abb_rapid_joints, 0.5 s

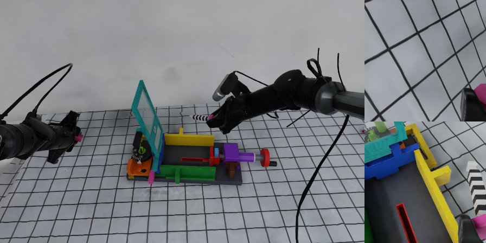R joints 19 117 -87 55 41 -80, 455 -34 129, 31 65 -69, 88 -47 -5, 25. L joints 12 106 -57 -35 5 -23, 452 371 78, 65 8 -76, 71 -42 57, 22. Camera 24 39 577, 69 2 -72, -1 -100 -4
T_ROB_R: MoveAbsJ [19.2,117.4,-86.6,54.6,41.3,-80.1], vmax, fine, tool0;
T_ROB_R: g_MoveTo 25.0;
T_ROB_L: MoveAbsJ [11.9,105.5,-56.9,-35.0,5.1,-23.1], vmax, fine, tool0;
T_ROB_L: g_MoveTo 21.6;

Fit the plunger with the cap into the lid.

T_ROB_R: MoveAbsJ [22.1,116.8,-90.6,56.2,53.4,-88.6], vmax, fine, tool0;
T_ROB_R: g_MoveTo 0.0;
T_ROB_L: MoveAbsJ [9.8,100.3,-54.0,-54.5,16.0,-17.8], vmax, fine, tool0;
T_ROB_L: g_MoveTo 0.0;
